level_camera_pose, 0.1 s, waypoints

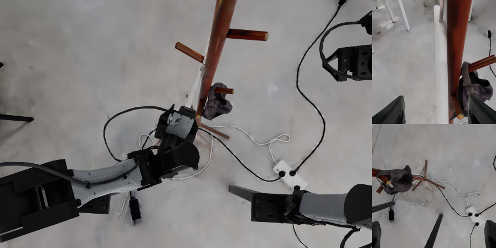R 362 595 249, -23 90 38, 97 17 18, 93. L -10 759 167, 25 42 87, 95 9 -31, 57. Camera 1833, 0 98 17, 100 0 0
R590649312477590538597517518093 L497690292525542587595509469057

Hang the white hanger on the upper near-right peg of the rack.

R590656320469586540594522525085 L501698298527543586594508467057
